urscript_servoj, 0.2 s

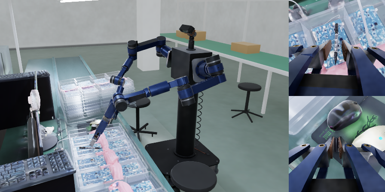R joints -9 86 -43 82 38 23, 608 17 29, 44 34 -83, 61 -79 0, 10. L joints 12 62 -25 61 -47 -159, 774 351 91, 45 -19 -87, -38 -92 0, 26. Camera 932 1681 859, -32 -88 -34, -94 34 0
servoj([-0.1498, 1.5049, -0.7587, 1.4281, 0.6552, 0.3934]) # right
rq_move(221) # right
servoj([0.2108, 1.0851, -0.4337, 1.0626, -0.8194, -2.7722]) # left
rq_move(167) # left

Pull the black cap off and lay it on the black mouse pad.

servoj([-0.1524, 1.5107, -0.7509, 1.4280, 0.6558, 0.3894]) # right
rq_move(255) # right
servoj([0.2145, 1.0893, -0.4284, 1.0657, -0.8197, -2.7707]) # left
rq_move(160) # left
